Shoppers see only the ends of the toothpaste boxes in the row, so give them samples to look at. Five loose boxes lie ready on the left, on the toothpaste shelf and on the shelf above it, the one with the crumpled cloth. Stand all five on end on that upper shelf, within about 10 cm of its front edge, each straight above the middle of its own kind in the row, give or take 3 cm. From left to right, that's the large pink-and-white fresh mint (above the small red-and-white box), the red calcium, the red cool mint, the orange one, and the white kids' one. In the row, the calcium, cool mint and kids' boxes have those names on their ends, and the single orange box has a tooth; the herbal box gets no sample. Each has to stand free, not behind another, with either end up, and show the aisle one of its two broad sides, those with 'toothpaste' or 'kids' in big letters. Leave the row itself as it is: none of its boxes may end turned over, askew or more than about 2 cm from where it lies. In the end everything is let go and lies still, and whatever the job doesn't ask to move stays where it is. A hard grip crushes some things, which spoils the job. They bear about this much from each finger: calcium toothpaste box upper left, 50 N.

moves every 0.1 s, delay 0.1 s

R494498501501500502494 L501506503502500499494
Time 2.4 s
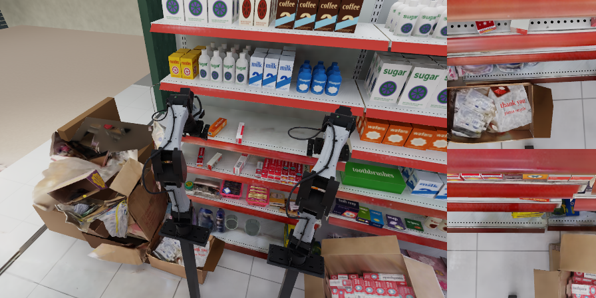C537 R598655440512589544597499475098 L468655476514589544595500470098

R489497502502500503494 L502511506503500499494
R473492504505501508487 L504525512509501497487
R459487505508502513487 L506533516514501495487
R441479506512503519487 L508546516517502493487
R430472506515504524487 L510554518518503492487
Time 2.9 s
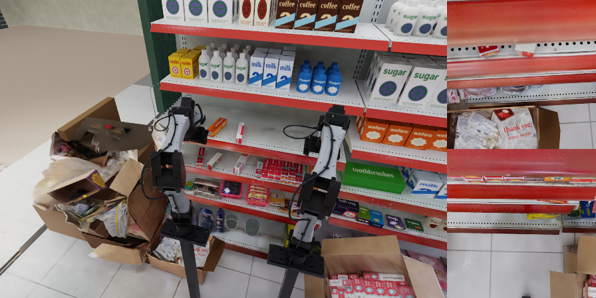C537 R590654443506588547597506477079 L469666483516582555595502470080

R423467506516505528488 L510559516517503491487
R422466507516506531494 L511559515516503491487
R426467505513507532500 L510555512515503491488
R431470503510507533500 L509552510514503491493
R442475501507507530500 L508548507512503492500
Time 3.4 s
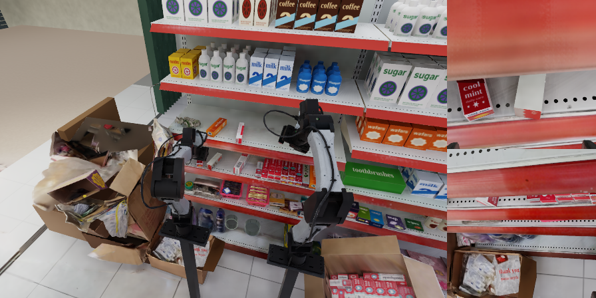C537 R558642448479573565591539484066 L473691494524559577594504467056

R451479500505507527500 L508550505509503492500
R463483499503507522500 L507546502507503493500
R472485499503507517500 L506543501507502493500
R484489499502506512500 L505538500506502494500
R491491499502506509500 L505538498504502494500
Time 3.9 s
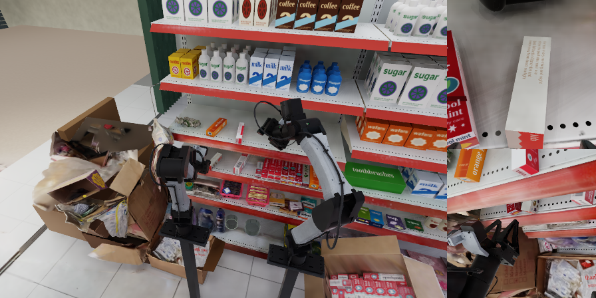C537 R538635449461559571575565488066 L475709498530539587594504466055

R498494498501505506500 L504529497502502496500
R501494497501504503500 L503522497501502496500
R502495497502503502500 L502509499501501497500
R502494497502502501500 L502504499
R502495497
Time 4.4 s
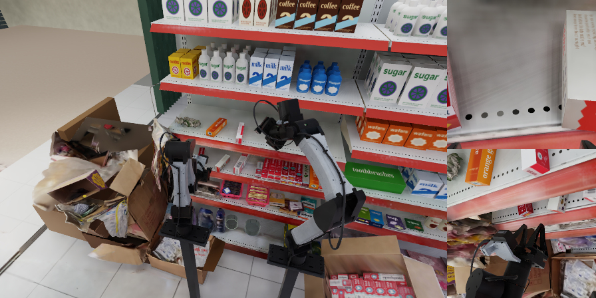C537 R536634449461557572571568485066 L476719497533534588594502465055

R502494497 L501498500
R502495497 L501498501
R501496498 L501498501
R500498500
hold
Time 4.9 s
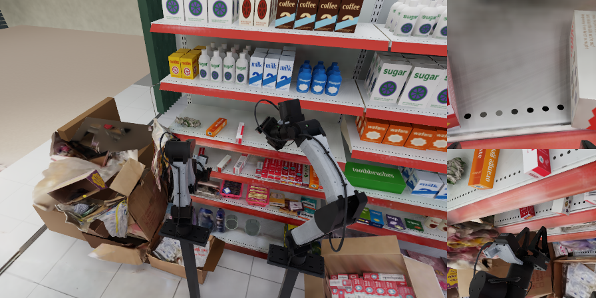C537 R536633448461556573571569485066 L476719497533534588594501465055

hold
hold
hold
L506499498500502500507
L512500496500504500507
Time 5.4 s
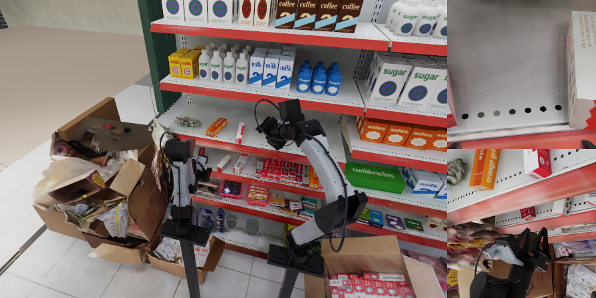C537 R536633448461556574571569485066 L476719497534534588593500464057

L525501496500509500500
L537503496500513500500
L542507511500512500500
L541508528502510501500
L533508538503506500500
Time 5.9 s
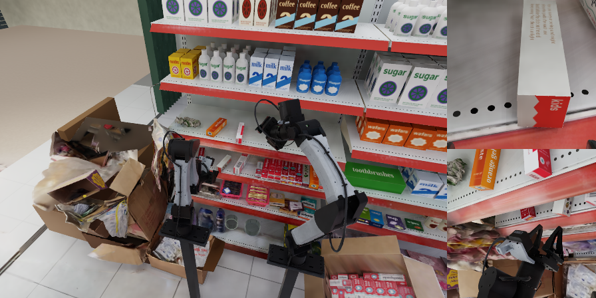C537 R536633449461556574571569485066 L486722497544536582588499453061

L526510537503502500500
L519509531502500501494
L515508527502499501494
L510504521503498501487
L508504515502498500490
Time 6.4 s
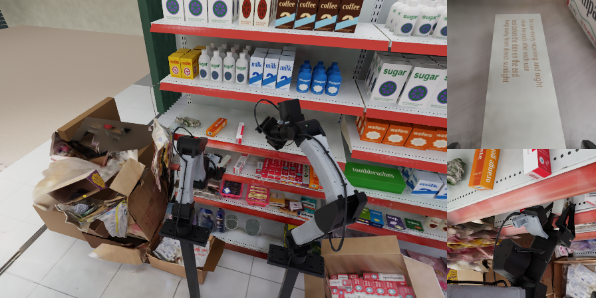C537 R536633449461556574571569485066 L495727508548535580586500449054

L506500510502499500487
L505498508501499500487
L504498506501499501487
L504498506501499501487
L503498506501499501487
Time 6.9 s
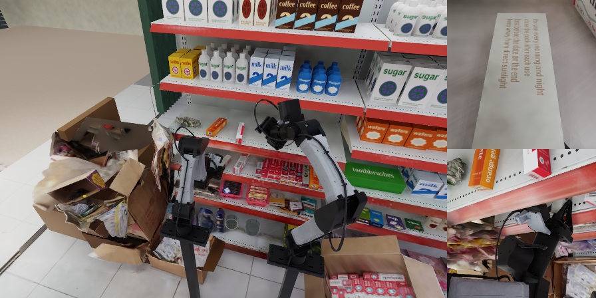C537 R536633449461556573571569485066 L496728510547534581586500450032

L504498506501500501494
L503498505501500500487
L502499503501500500494
L499493499501500500487
L497486495501500500494
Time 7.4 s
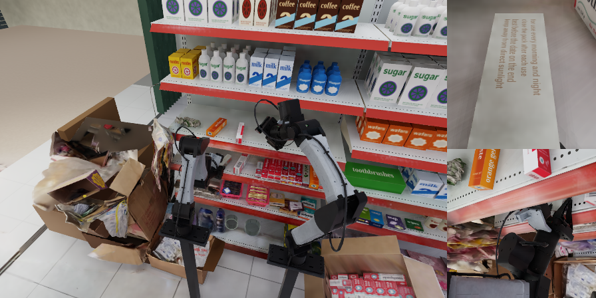C537 R536633449461556573571569485066 L497728511547534581586500450028

L488477479500500500494
L479468463501500499494
L476457447500505495504
L477452440498510491500
L491445434497517486500
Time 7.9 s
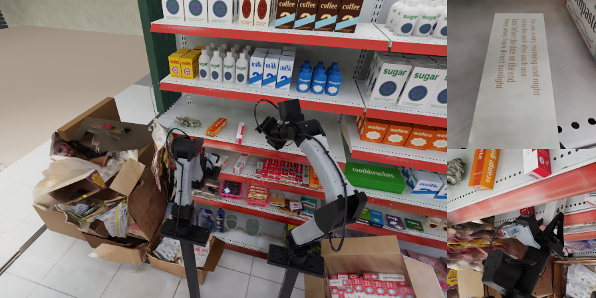C537 R536633449461556573571569485066 L490721499547538580587497451028

L506440431498522481500
L526439432501526477500
L540441434502527475500
L549444441501525475500
L552445447499522475500
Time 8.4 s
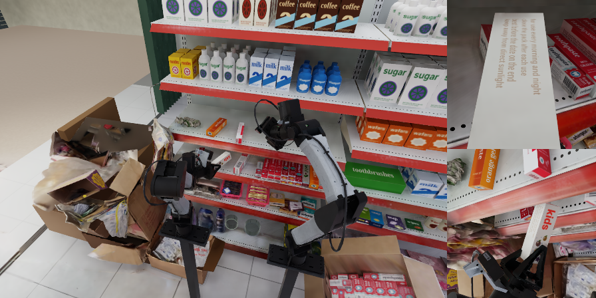C537 R536633449461556573571569485066 L494696476571523566570479432028

L547442459497516475500
L542433468499512475500
L535429479498506475500
L531421486500503475500
L525425489501500477500
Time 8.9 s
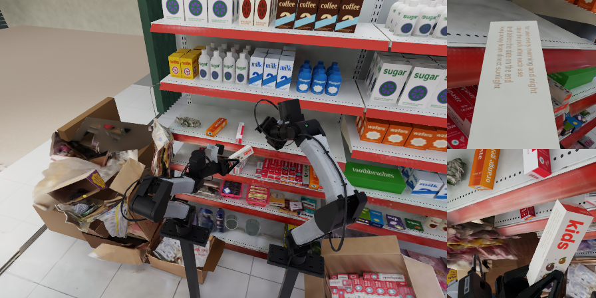C537 R536633449461556573571569485066 L515673460589499546542463417028

L520432490501499478500
L514446493500498482500
L510455497499498485500
L505467500499497489500
L502472500501497491500
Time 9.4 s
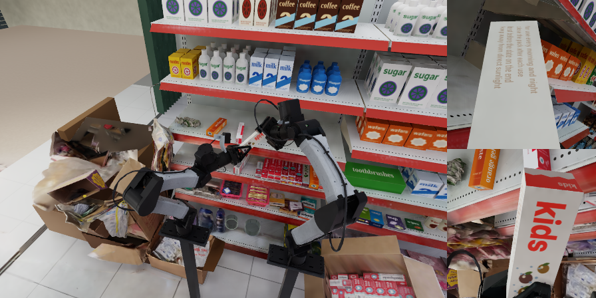C537 R536633449461556573571569485066 L525652455588479542530455416028

L499480500502498494500
L497484501502498495500
L497486500502499496500
L497487499502499497500
L497487498503500497500
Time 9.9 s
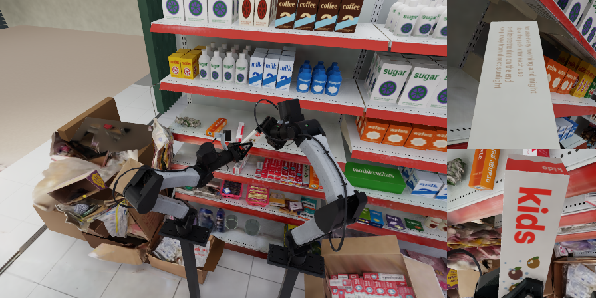C537 R536633449461556573571569485066 L526649455587476544529453417028

L497487498503500497500
L497489498502500497500
L498492498
L498494498
L498496499
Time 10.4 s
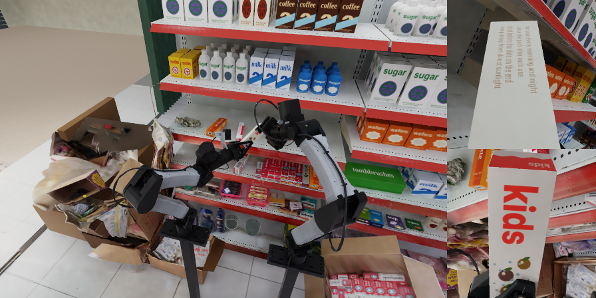C537 R536633449461556573571569485066 L525647455586474544529454416028

L499497499
hold
hold
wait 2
R498502505500500501500
R496503510500501502500
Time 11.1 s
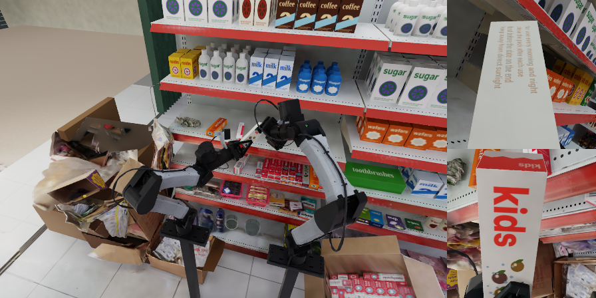C537 R536633449461555574571569485066 L525646455586473544528454416028

R491511520498501503500
R488519528496502504500
R487525528495502503500
R488529524494501502500
R492523515495501501500
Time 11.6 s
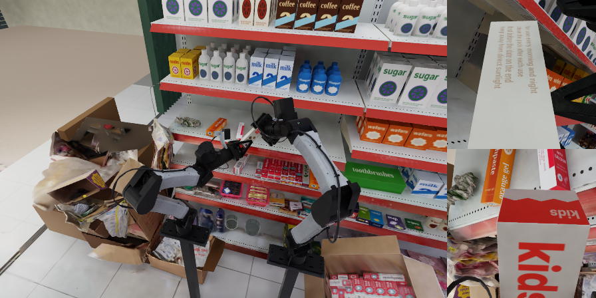C537 R532634459460552576567573485066 L525646455586473544528454416028

R495518509496501500500
R497514504496500500500
R498512502497500500500
R499511501497500499500
R500511500497500499500
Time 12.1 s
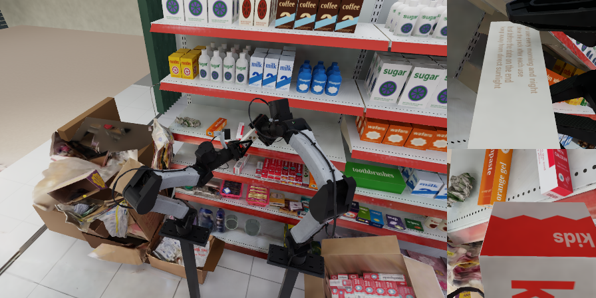C537 R530637462460553575566574484066 L525646455586473544528454416028

R500511500497500499494
R500511500497500499494
R500510500497500499487
R500507500498500499487
R500504499499500500487
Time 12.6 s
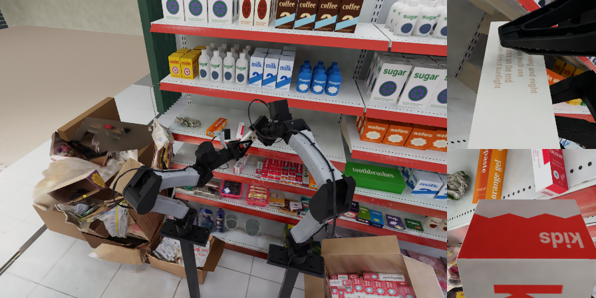C537 R530639462460554574566573482052 L525646455586473544528454416028

R500503499499500500487
R500501499500500500487
R500499499500500500487
R500499499500500500487
R500499499500500500487
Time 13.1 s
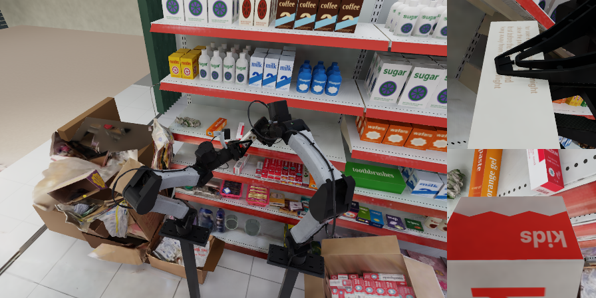C537 R530640462460555573566572481032 L525646455586473544528454416028

R500499499500500500487
R500498499500500500494
R500499499500500500494
R500499499500500500494
R500498499501500500504
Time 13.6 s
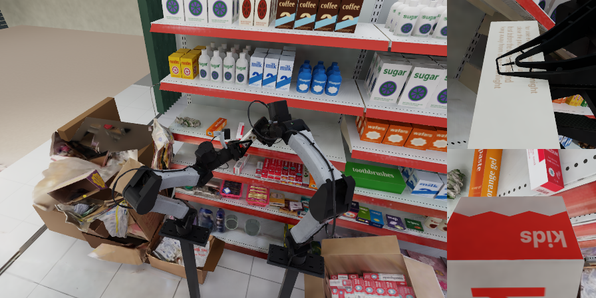C537 R530640462460555573566572481031 L525646455586473544528454416028

hold
L500501500500500501534
L500501500500500501534
R501498500 L495505497500500500518
R502498501 L490510493
R508495500 L481520492499498503500
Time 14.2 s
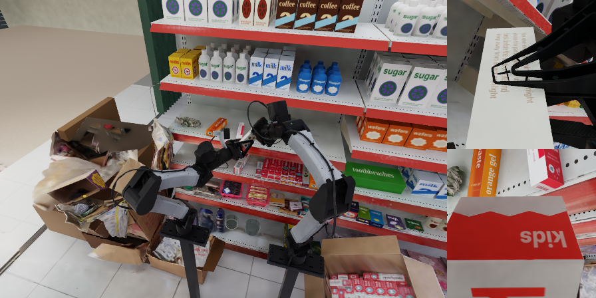C537 R530640462460556573567572481031 L524644454585471544528455415061

R515492499502501498500 L475534492497497506500
R533494497505504492500 L473539509496493512500
R549494496509505487500 L474537524496489517500
R567499493513507479500 L470534544496484524513
R578508491514509473500 L467527555498482528513
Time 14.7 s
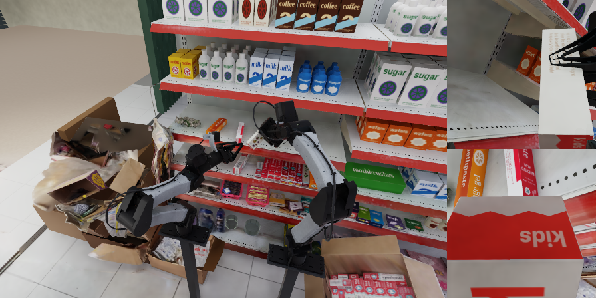C537 R541640461468555577570568480031 L513652457582482554542455421065

R583513492514510468500 L459514559501482529506
R586515492513510466500 L456515560501482532500
R587515491511511464500 L454517557501484532500
R585516489509510463500 L454515555502486532500
R580516487508509464500 L458514549502488529500
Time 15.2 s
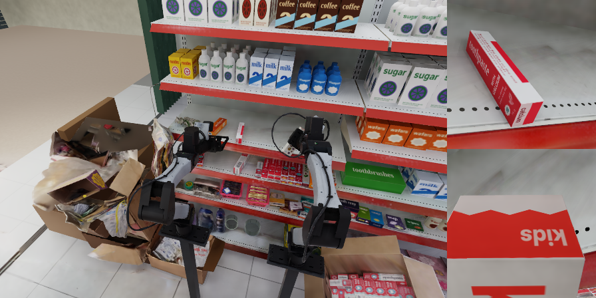C537 R578645458504544590586544474031 L494660483563517576577471443074

R575516487506508465500 L461511543502489526500
R564515487504506469500 L465510536501490522500
R555514489502505473500 L468511531500491519500
R542511490501503478500 L475511522500493515500
R534509492501502482500 L481510516499495512500
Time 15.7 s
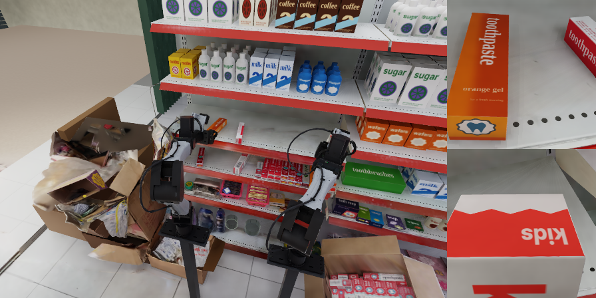C537 R609650452535525590591513461031 L482662499546532583589493454074

R523508496500501487500 L487509509499496508500
R516509498499500491500 L490507506499497505500
R508508500498499495500 L492508504499498503500
R505505500498499497500 L493507503498498503500
R503503501 L493508503498498502500
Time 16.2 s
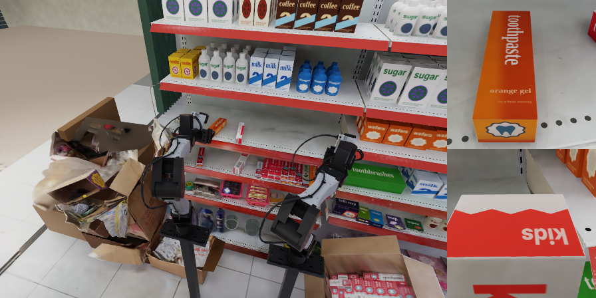C537 R616651450540518590591501459031 L479663501541535584590499456074

R504503500 L494507503498498502500
R504503500 L495507502
R505503500 L497505501
R503502501 L498503501
R502502500 L499502500
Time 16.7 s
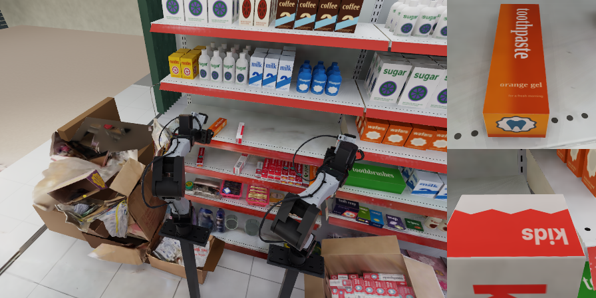C537 R617652450540519590592499460031 L478664502539536584590501457074

hold
hold
hold
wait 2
R502500507 L503503506500501500494
R504500513 L506506511500501500494
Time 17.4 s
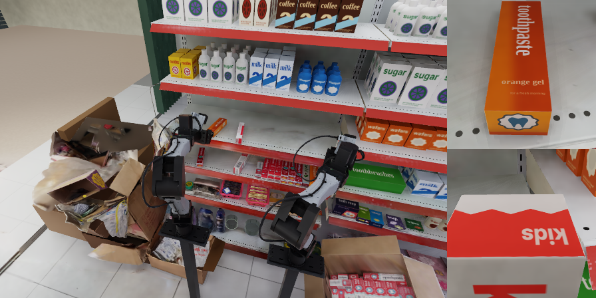C537 R617652451540518590592499460031 L478665502539537584591500458073

R509501526 L511511524500502500493
R511498537 L516513533
R514493541 L519515535
R516486539502503498500 L519517531
R516483535504504498500 L516512525
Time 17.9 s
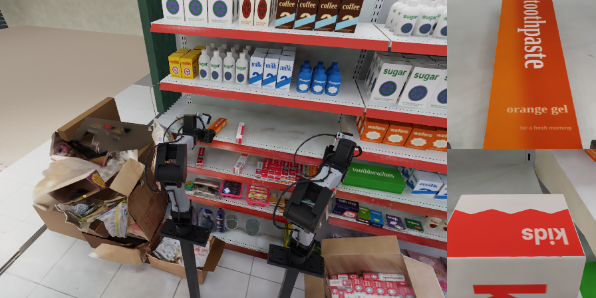C537 R621659463537523590593499463031 L481672513540538583590501456065

R515484532504503498500 L514509521501501499500
R514489528503503499500 L511505514501501498494
R512491525503503499500 L509502509501501498494
R508494519504503499500 L508501504500500498487
R506499515503502500500 L507501502500500498487
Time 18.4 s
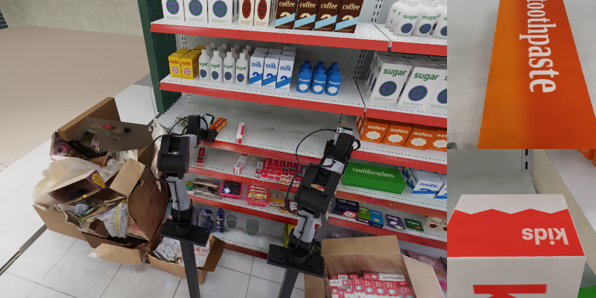C537 R626660474538521590592497462031 L484676520540538583590502456057

R504503510502502501500 L507501502500500498487
R502506507 L506501501500500498487
R501507505 L506501501500501498487
R500509503 L506501501499501498487
R499508503 L505501500499500498487
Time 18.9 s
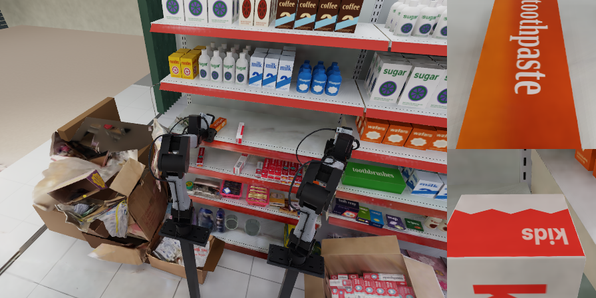C537 R628660477539518590592497461031 L485676520540537584590502456042

R499509502499502503500 L504501500499501499494
R499508502499502503526 L502495497499501499494
R499508502499502503526 L499489494499501499494
R499509503499501503515 L492481480500501499504
R499508503499501503500 L486473466
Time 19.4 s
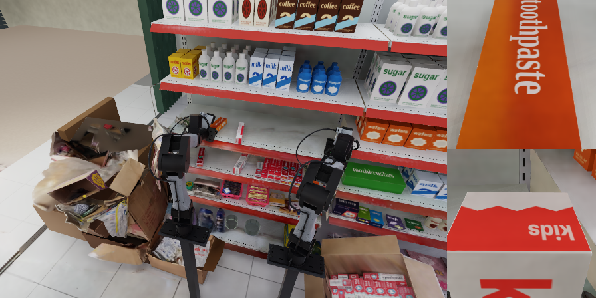C537 R628661477539517590592497461056 L485675520540538583590501456041

R497505495 L491467454507502501500
R494501488 L497465449512502503500
R488494472 L516469443517503506500
R482483459 L529472441522503510500
R476474458503499499500 L538474439528503514500
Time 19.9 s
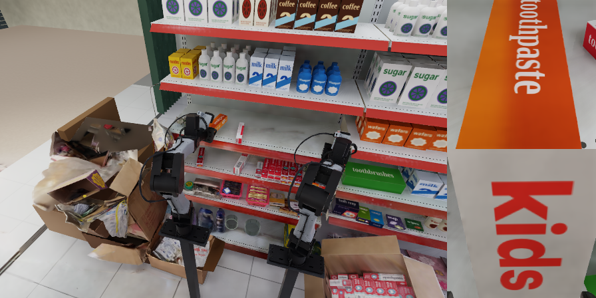C537 R625666473539523589592500460057 L488662502543529586588506454041

R474472463502498501500 L535475441532499516500
R460473476499494509500 L532483444535496517500
R448472484497491516500 L529491447538493519500
R435457493498488520500 L524498453535490520500
R428437497501487522500 L521502458532488521500
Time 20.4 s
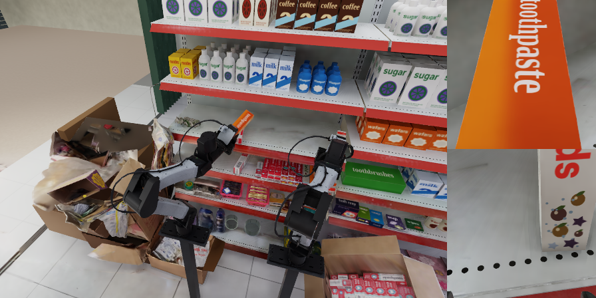C537 R609664460531539587593509463057 L512649474554489584580539454041

R425432495502488523500 L516502466527486520500
R425437493501489524500 L516507471523487520500
R426442490500490526517 L512510478518487519500
R427445490498491527517 L509510482515489517500
R431451491496492527507 L504510489511491515500
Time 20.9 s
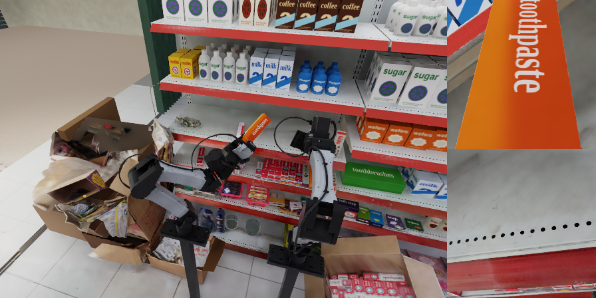C537 R576647457497553585591537480070 L524645458552466578576561476041

R434455491495493527500 L501510494508492512500
R443459490495494524500 L497509498505494509500
R450461490496495522500 L496509500503496507500
R460466491497497519500 L495508500502497506500
R466471492497497516500 L495508500502498505500
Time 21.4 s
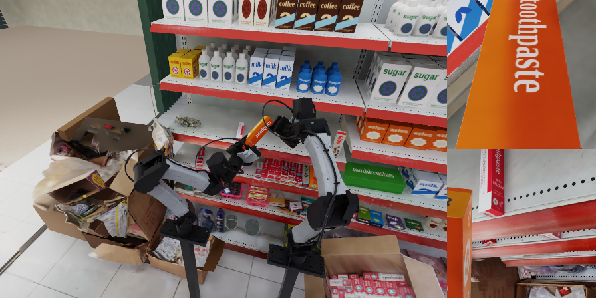C537 R550634454471558576579560485073 L526645456551464578572568485041

R477477493499498512500 L495508500501498504500
R484480494500498509500 L495508500501498504500
R491483494501499506500 L495505500501498502500
R495484494502499504500 L496501500
R497486494503499503500 L497499500
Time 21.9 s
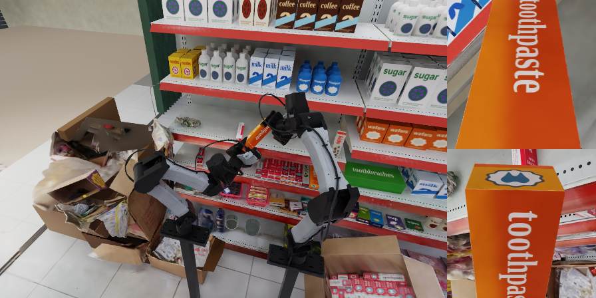C537 R542631454463558573572567482073 L526648456551466579569571486041

R498487495503498502500 L497497499
R498487495503498502500 L498498500
R498487495503498502500
R498489495503498501500
R499493496
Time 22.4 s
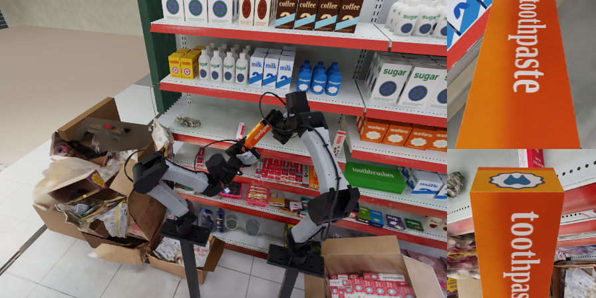C537 R542629453462556573571569483073 L525647456550465579569571487041

R500496497
R500497498
R500497498
R501498498
R501499498
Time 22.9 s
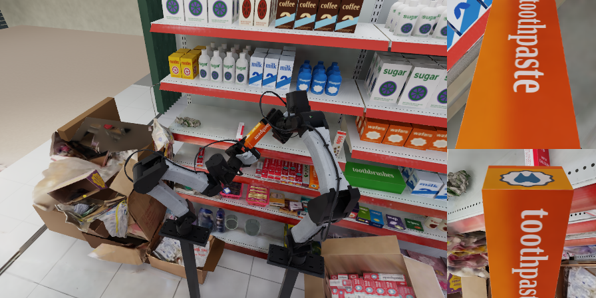C537 R541628453461556573570570485073 L525647456550464579570571487041

R501499499
hold
hold
hold
hold
R496506502
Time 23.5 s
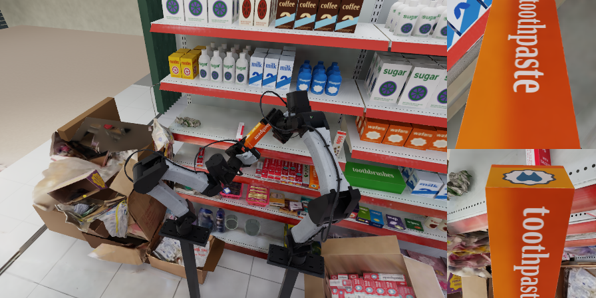C537 R541627452461555574570570485073 L525647456550465579570571487041

R492510504499501501500
R483523509
R478537514497503501500
R480541518495505501500
R486539519495506501500
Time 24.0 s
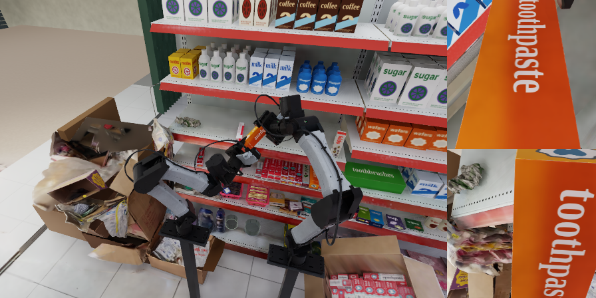C537 R534631454457552574570571491073 L525647456551465579569571487041

R493528517496507500500
R497525513495506500500
R498521510495504499500 L501497498
R499521509495503499500 L502496497
R499521508495503499500 L502496497
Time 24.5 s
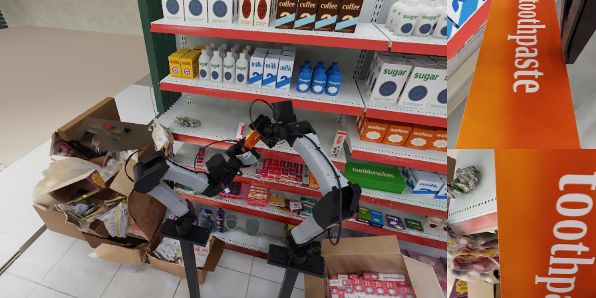C537 R531635457459551575568572489073 L525648456549466580569571488041

R499521508495503499500 L502496497
R499521508494503499494 L502496497
R500520508494503499494 L502496497
R499518507495502499487 L502496497501503500500
R498516506496501499487 L502495496501503499500
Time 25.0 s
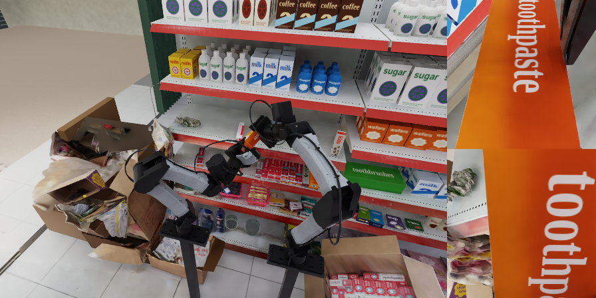C537 R532637458460552576568572487065 L524649457549467581569572488041

R497512504496500499487 L502494495502503499500
R496507502497499500487 L503492494502504498500
R496504500498499500487 L504492493502505498500
R496502499499498501487 L505492492503506498500
R496501499499498501487 L506492492503506498500
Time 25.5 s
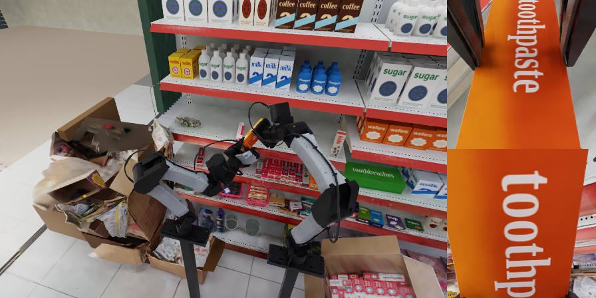C537 R532640460463554576569570483041 L523649458546468583569572489041

R496502499499498500487 L506493492503506499500
R495502499499498500487 L507493492502506498500
R496502499499498500494 L507493492502506498500
R496502499499498500494 L506493492502506498500
R496502499499498500494 L506493492502506498500
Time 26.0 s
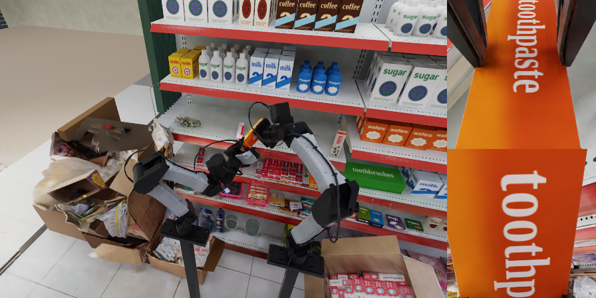C537 R532640460463554576569570483039 L523649458546468583568572490041

R496502499499498500504 L506493492502506498500
R496502499 L506493492502506498500
R495502499 L506493492502506498500
R496502499499498500535 L506493492502506498500
R496502499499498500535 L506493492502506498500
R497503499499498500518 L504491493502505497500
R500504500 L501488496502503495500
